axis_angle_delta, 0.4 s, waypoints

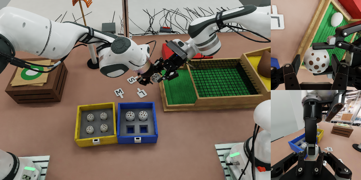R 386 -137 190, -44 80 -41, 87 49 0, 49. L 382 -134 191, 26 -47 -84, 41 -73 54, 63. Camera -195 7 869, 60 -4 -80, -7 -100 0

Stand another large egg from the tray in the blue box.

right position: 0.0 0.0 -0.1; rotation: 0.23 0.89 0.39 0.1; gripper: 4.8
left position: 0.3 -0.4 -0.4; rotation: -0.97 0.23 0.09 0.3; gripper: 6.3
